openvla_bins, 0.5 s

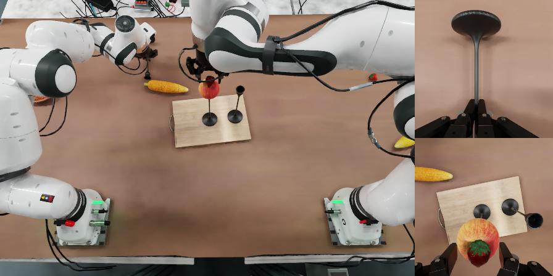R 8 -196 827, 2 36 93, 100 5 -4, 60. L -297 -399 1240, 0 2 100, 100 -4 0, 8. Camera 1030, -2 -36 -93

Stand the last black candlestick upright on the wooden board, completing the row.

133 117 98 128 129 129 180 129 124 113 125 129 127 0
